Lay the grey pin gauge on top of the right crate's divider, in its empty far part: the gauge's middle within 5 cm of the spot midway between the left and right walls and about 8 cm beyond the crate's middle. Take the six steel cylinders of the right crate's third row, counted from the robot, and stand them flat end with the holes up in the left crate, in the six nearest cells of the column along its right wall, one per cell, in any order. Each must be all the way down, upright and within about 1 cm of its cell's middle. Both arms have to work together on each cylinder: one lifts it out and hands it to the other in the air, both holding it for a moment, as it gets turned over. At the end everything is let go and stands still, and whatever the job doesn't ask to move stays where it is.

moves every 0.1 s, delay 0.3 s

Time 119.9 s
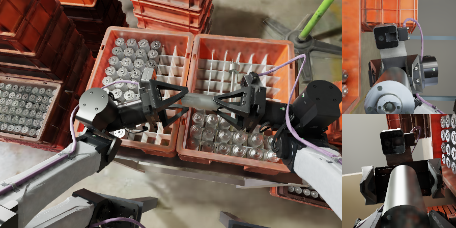C569 R514612297403502525498599486034 L500611300597502523501400503087

R500485496512498498490 L500496501
R500485496512498498490 L500496501
R500485496512498499490 L500496501
R500482496514498499490 L499496502
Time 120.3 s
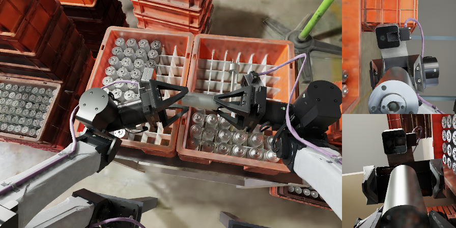C569 R514612297403502525498599487034 L500611300597502523501400503087

R500481497515498499490 L499496502
R500483496514498499490 L500496501501500500460
R500484496513498499490 L500496501501500500460
R500485496512498499490 L500496501501500500460
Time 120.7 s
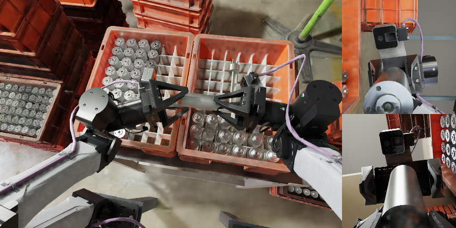C569 R514612297403502525498599486034 L500611300597501523501400503087

R500486496512498498490 L500496501501500500470
R500486496512498498490 L500496501501500500479
R500486496512498499490 L500494501502500499486
R499485497513497498490 L500494502504499499486
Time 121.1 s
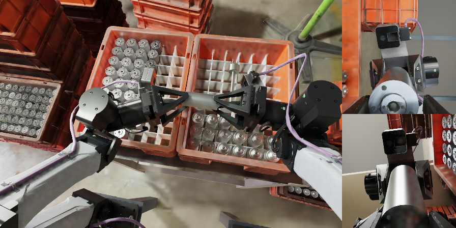C569 R514612297403502525498599487034 L500612300597502523501400504037

R499485497513497498490 L500493501504500499486
R499494496507497499490 L500487501504500498490
R499503495501498500490 L500480501504500497490
R499502495502498500490 L500480501505500497490
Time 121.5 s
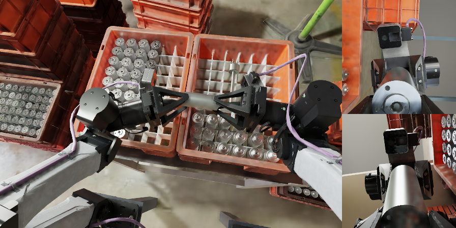C569 R514612297403502525498599486034 L500612300597502523501400505034

R499501495503498500490 L500479501506500497490
R499500495504498500490 L500478501507500496490
R499500496505498500490 L501478501507500496490
R499499496505497500535 L501478501508500496490
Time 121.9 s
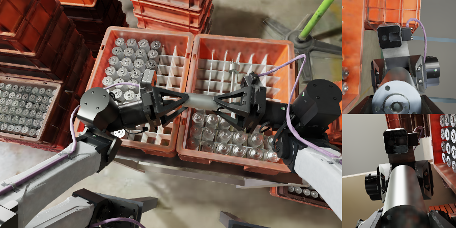C569 R514612297403502525498599484034 L500613300597503523501400508034

R499499496505497500535 L500477502508500496490
R499499496505498500525 L500476502509499496490
R500501497503499500500 L500474502510500495490
R500502498 L501472501511500495490
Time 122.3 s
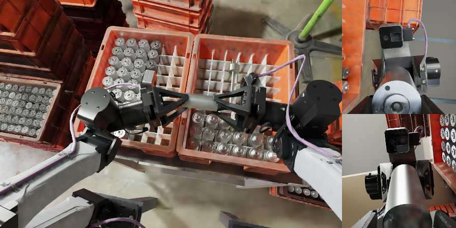C569 R514612296403502525498599484055 L500613299597504523502401510034

R500503497 L500471501512500495490
R504503497501501500500 L496471502512500495490
R508503496501503500500 L492470503513500495490
R515503494501506500500 L486469503513501495490
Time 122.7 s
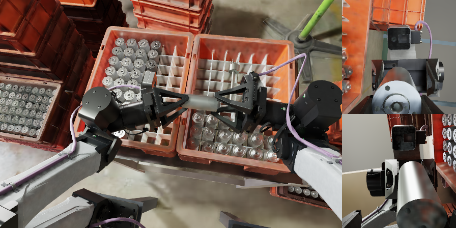C569 R514612296403502524498599487067 L500615300597506523503401513034

R519501493501508500500 L481469503514501495490
R515498494501507500500 L485469503516501497490
R509498496500506500500 L490469503519501499490
R502500498495506499500 L494469508523500504490
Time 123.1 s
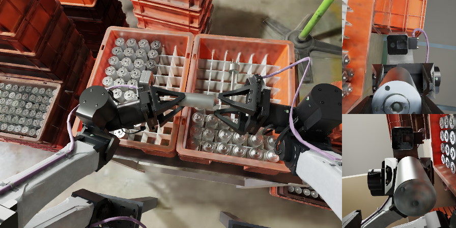C569 R517613296404502528498599486067 L497615302596506526503401514034

R501503500491508499500 L494467515527499508490
R500503502486511498486 L493465525532497515490
R499505505483513496486 L492463532536496521490
R499506507478516492491 L490467536538497527490
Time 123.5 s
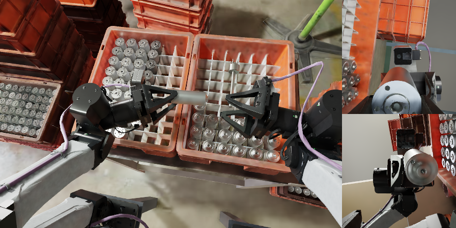C569 R519611294406502533497599485067 L493617304595510529506401512034

R497506508476517489500 L489472536537499532490
R497509507472517484500 L488477536536503537490
R499515506469517481500 L489482536533507541490
R500523505468515476500 L488486535531512543490
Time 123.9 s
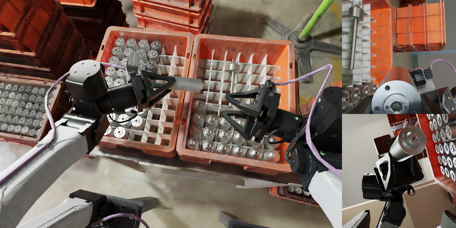C569 R519610295411512544498595469054 L491614314590523536528404492034

R502530502468514472500 L488487533529517545490
R503540500468511467500 L490485528527524545490
R505547499468509464500 L491483525525529545490
R507554498470506460500 L495483517521535543490
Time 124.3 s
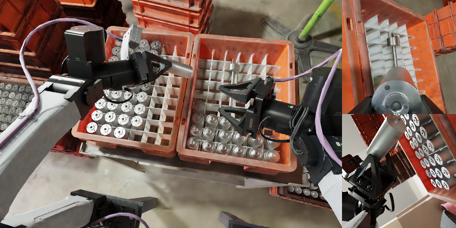C569 R517609298422538549507584446054 L487613326577550540562428470034

R510556497473504458500 L496484511518538542490
R511555496476500457500 L497492503513537536490
R513551497479498457500 L497500497510535531490
R513544498483496461500 L499511492507529524490
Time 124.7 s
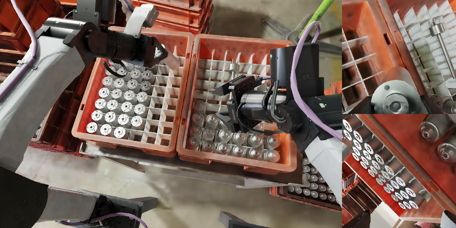C569 R515619300442573536528559424054 L484614335557575534576468443034

R514539497487495464500 L502518493505524518490
R514532497490495471500 L509516496505517510490
R513526498492496476500 L516515499506511504490
R511520499495497483500 L518511501506507500490
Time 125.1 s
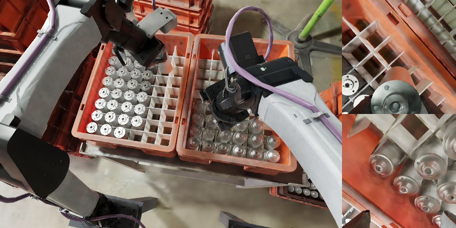C569 R514633300473595515548527417054 L482619335538590522560494420034

R509516499497498488500 L520505504506504498490
R507511499499499492500 L517495508507502496490
R505509499499499494500 L513490511508501495490
R504509499499499495500 L509488510507500495490
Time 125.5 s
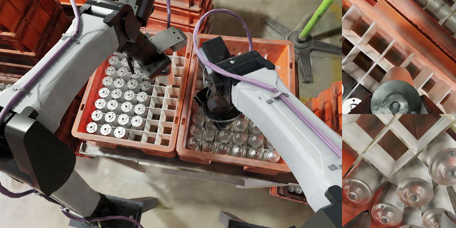C569 R516640300491599508556511418054 L485628332532593516551498414034

R503509498498500496500 L507488508505500495490
R502509498498500496500 L507486507505500495490
R502509498498500497500 L507486506505500495490
R502509498498500497500 L507486506505500495490
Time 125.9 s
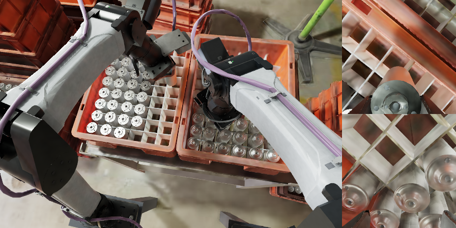C569 R517641300494600508556510418054 L487630332532593518549500413034

R502509498498500497500 L507486506505500495490
R502509498498500497500 L507486506504500495490
R502509498498500496500 L507486506505500495490
R502508498498500497500 L507486506504500495490
R502506498 L506486505504500496490
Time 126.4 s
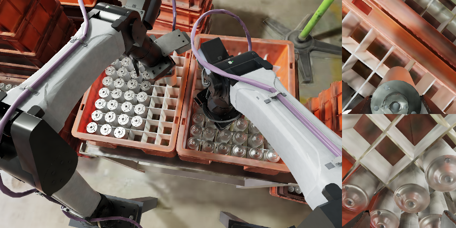C569 R517641300494600508556510418054 L487630332532593518549500413034

R502504498 L506487504504500496490
R502503498 L506487504504500496490
R502503498 L506487504504500496490
R502503498 L506487504503500496490
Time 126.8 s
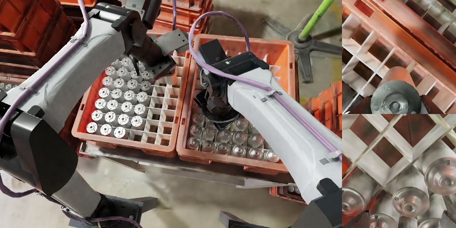C569 R517642300496600507557508418054 L487630333532593519549501413034

R502503498 L506487504503500496490
R502503498 L506487504503500496490
R501503498 L506487504503500496490
R501503498 L506487503503500496490
R501503499 L505487503503501496490
R500503499 L505488503503501496490
R500502499 L505488503503501496490
R500502499 L505488503503501496490
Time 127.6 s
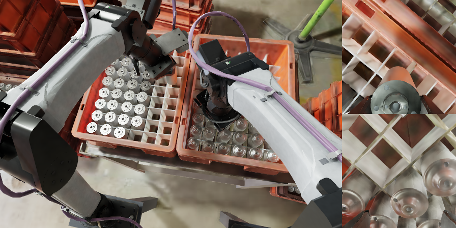C569 R517642300496600507557508418054 L487630333532593519550501413034

R500502499 L505488503503501497490
R500502499 L504488503503501497490
R500502499 L504488502503501497490
R500502499 L504488503503501497490
R500502499 L504488503503501497490
R500502499 L504488502503501497490
L504488502503501497490
L504488502503501497490
L504488502503501497490
L504488503503501497490
L504491502503500495490
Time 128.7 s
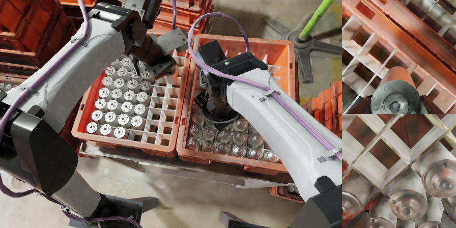C569 R517643300497600506557507418054 L487630333533592519550501413034

L504495502502500494490
L503497501502500495490
L502499499501500496490
L500499497
L498501497499499499490
L497503498
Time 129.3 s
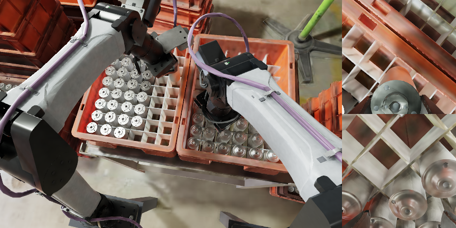C569 R517643300497600506557507418054 L489629334536591521549501413034

L497503498499499500490
L497503498
L497503498
L497503498
L497503498
L497503498
L497502499
L498500500
L499498500
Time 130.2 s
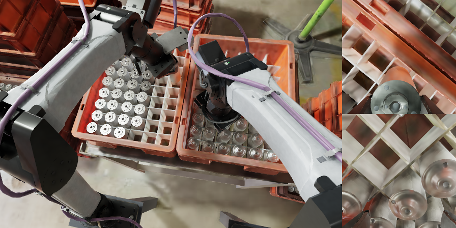C569 R517643300497600506557507418054 L489630334536591520549500413034

L499498500
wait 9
R500503499499500499500 L500501500
R500507499498500499500 L500504500499500500490
R500514498496500498500 L500509500498500501490
R501519497494501497500 L501512500497500501490
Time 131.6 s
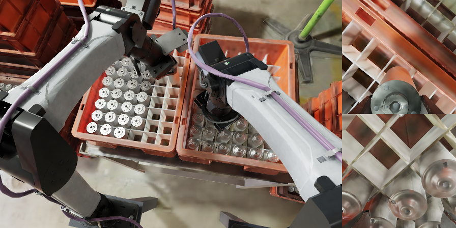C569 R517643300497600506557507418054 L488631334536591520550500413034

R501518498495501498500 L501516500496500502490
R501515499496501498500 L501520500495500502490
R501508500 L501524500494500503490
R501504501 L501528500493500503490
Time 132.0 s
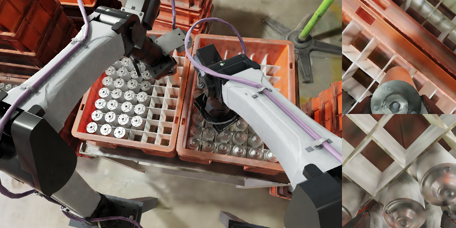C569 R517647299499600501557502418054 L488631334536591520550500413034

R501503501499500500465 L501532500492500503490
R500503501499500500465 L501534500491500504490
R500503502500499500481 L501532501492501503490
R501503502500499500485 L501528502493501503490
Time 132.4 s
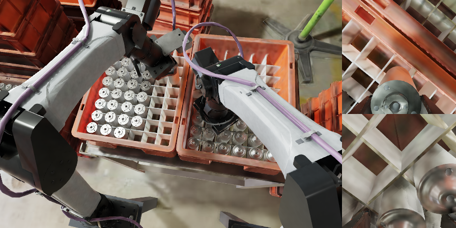C569 R517650298500600499556499417046 L488632334536591519550499413034

R500499505501499500485 L501523503494501503490
R499496507503499501485 L501523504494501503490
R498494509504499501490 L501522505494501503490
R497492510505499501490 L500522505494501503490
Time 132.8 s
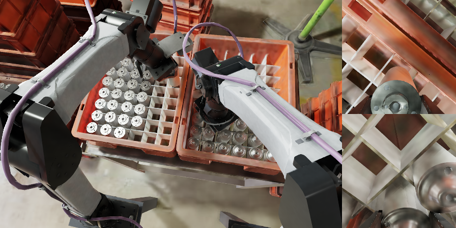C569 R517650298500600499556499417034 L489635334535592517550497413034

R497492510505499501490 L500515504495500503490
R498492510505499501490 L500506503496500502490
R498492510505499501490 L501502502496501502490
R497492510505499501490 L500504501496501502490
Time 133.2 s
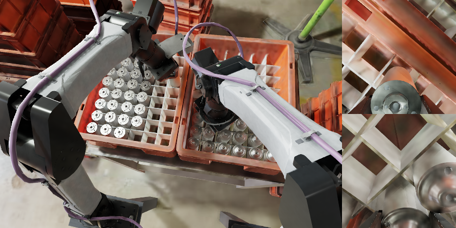C569 R517650298500600499556499417034 L489638335534593515550495414034

R497492510505499501490 L500508500496501502490
R498492510505499501490 L500511500496501502490
R498492510505499501490 L500511500496501502490
R498492510505499501490 L500511500496501502490
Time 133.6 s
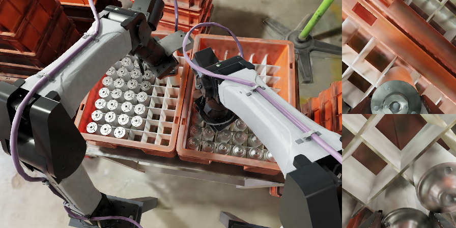C569 R517650298500600499556499417034 L489636336535593516550496414034

R498492510505499501490 L500511500496501502490
R498492510505499501490 L500511500496501502490
R498492509504499501490 L499509499497501502490
R498492508504499501490 L499504499
R498492508504499501490
R498492508504499501490
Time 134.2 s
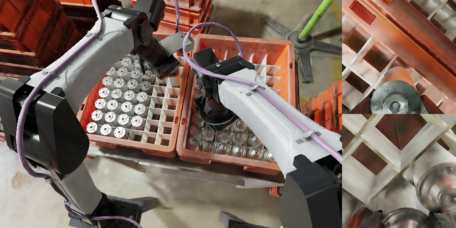C569 R517650298500600499556499417034 L489639336533593513550494414034

R498493508504499501490
R498492508504499501490 L499501499
R498493508504499501490 L499501499
R498492508504499501490 L499502499
R498492508504499501490 L499502499
R498492508504499501490 L499502499
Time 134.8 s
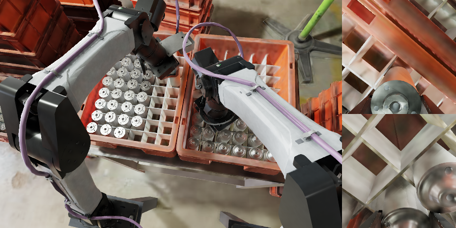C569 R517650298500600499556499417034 L489638336533593513550494414034

R498492508504499501490 L499502499
R498492508504499501490 L499502499
R498490509505499502490 L499508498500500500490
R497488509505500502490 L499514498502500500490
R498490507505500502490 L498522497503500500490
R498490507505500502490 L498527496505500499490
R498490507505500502490 L499521498506500498490
R498490507505500502490 L499514497507500498490
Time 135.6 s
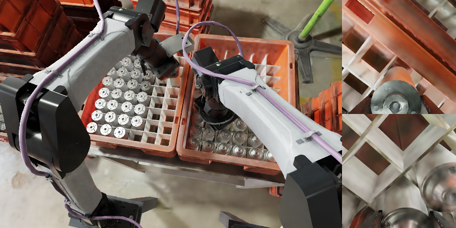C569 R517649299500600500557500418034 L489640336533593513550494413034

R498490507505500502490 L499507498506500498490
R498490507505500502490 L499507498505500499490
R498490507505501502490 L500511499503500500490
R498490507505501502490 L500516499
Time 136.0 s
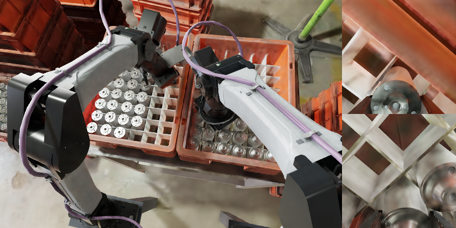C569 R517649299500600500557500418034 L489649335534593515550496413034

R498491507504501502490 L499515498
R498490507504501502490 L499515498
R498490507505501502490 L499515498
R498491507504501502490 L499515498
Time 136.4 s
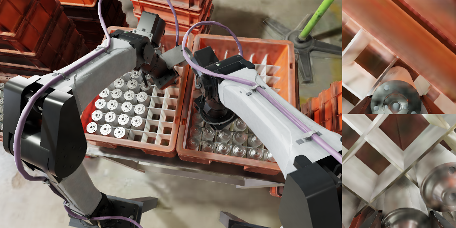C569 R517649299500600500557500418034 L489649335535592517549497413034

R498491507504501502490 L499515498
R498491507504501502490 L499515498
R498491507504501502490 L499509498501500501514
R498491507505501502490 L499503498501499501510
R499492506504500501490 L498492498500499501508
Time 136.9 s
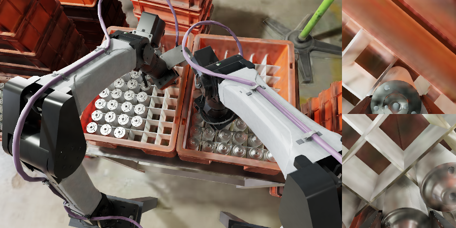C569 R517649299500600500557500418034 L489649335535592518549498413034

R499493506504500501490 L495483494498499502500
R500480503503501501490 L493464494498499502500
R501466500501500501490 L492448493498499502500
R501444499 L489439490497497501500
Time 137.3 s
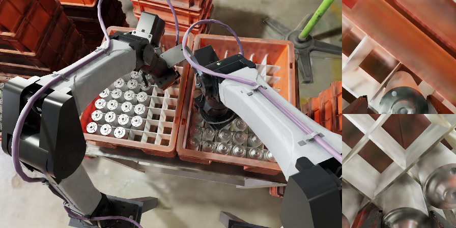C569 R517648299499600500557501418034 L489648337537591520549499413044

R501428499 L486440483495495500500
R503419501502501501490 L485453473492489495500
R505417502 L486463466489483490500
R510435495501503506490 L490479462487476481540
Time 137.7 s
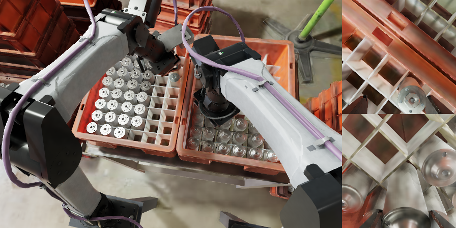C569 R516638299499600500557501418034 L490630340540588526550503413044

R515461486496505509490 L494492460486471474540
R516492485498506519490 L498504461484467466526
R510498490506506529490 L503503469485466459505
R501492500522503540490 L506499475485467454500
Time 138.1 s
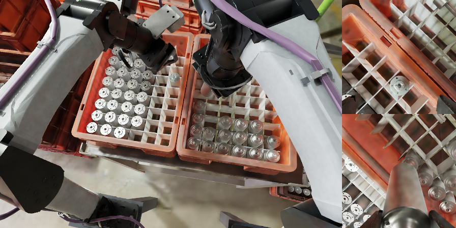C569 R516606308491597521554522419034 L487615332550581531564491423083

R492483512534500548490 L508493478485470452500
R483479523544494550490 L509490480484475451500
R478476530550489549490 L509489479482480450500
R474473531554483544490 L508489479480486451500
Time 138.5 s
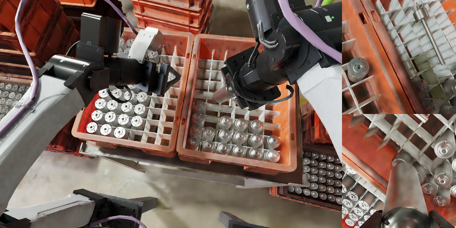C569 R524608302474593527539536415034 L487617321565566538573459446087

R474465528558478541490 L507489477479491452500
R476459522563473535490 L506487479478496455500
R479455514568469531490 L505487479478500458500
R481453506568467524490 L504486484480503465500
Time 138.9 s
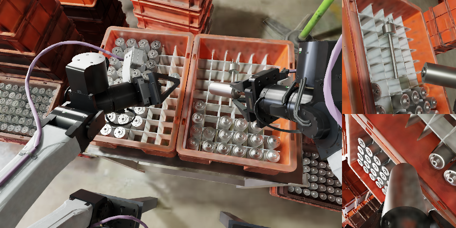C569 R525612304448565554518571432034 L489616312581538544553421470087

R482455499568465519490 L503488486482505470500
R484461493562467513490 L503493491484506477500
R485470487555468509490 L503498493486506483500
R484480473544467507490 L510500491490508489500
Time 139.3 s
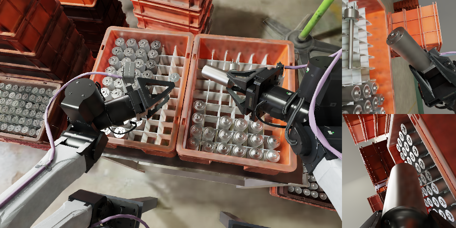C569 R523609312432531566506592462034 L490612306592511538515402490087

R481486461534465505490 L517502489493509494500
R478494449523462503490 L522504488494510497500
R476501443514460502490 L525504488494511499500
R479504448507465501490 L518499494495508500500
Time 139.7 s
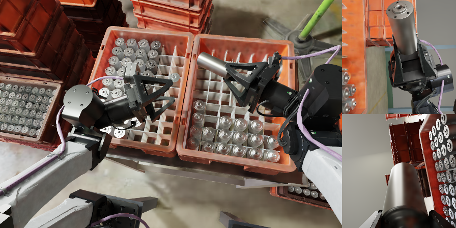C569 R521607314422510562501599485034 L492610305595501530502400497087

R484510456503471501490 L511496498495506500500
R490512468501480501490 L505500501495503501500
R494513478500486501490 L502507501493501501500
R497512485500491500490 L501512501492499502500
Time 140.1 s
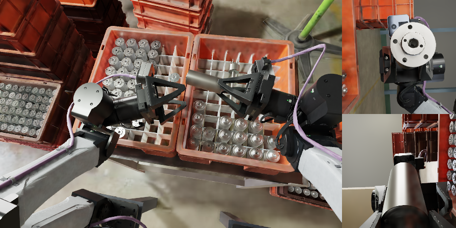C569 R516605303407501537500600497034 L499608301598499518500400497087

R498510488500493500490 L501513502492498502500
R498510489500494500490 L501513502492498502500
R498510490500495500490 L501512502493498502500
R498510490500495500490 L501512502493498501500
